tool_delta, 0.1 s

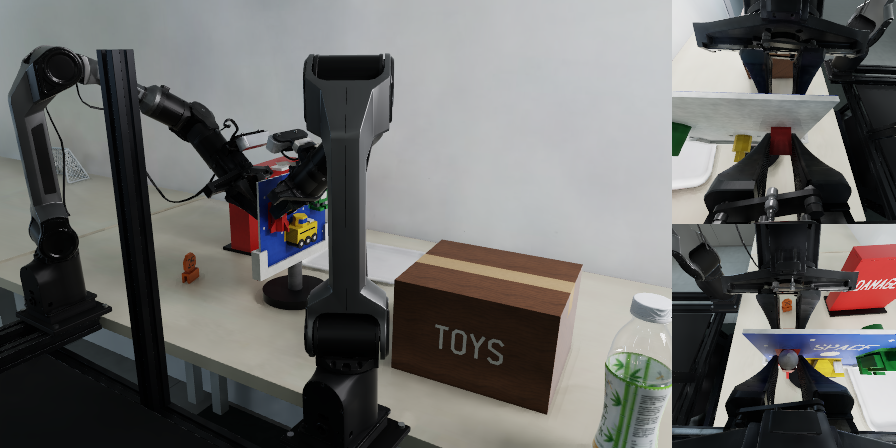R -95 290 968, -59 70 39, 56 0 83, 27. L -134 299 995, 62 67 -40, -56 2 -83, 25. Camera 491, 0 31 95, 100 0 0

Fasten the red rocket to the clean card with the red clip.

R500500500500500500473 L498502499499498499513
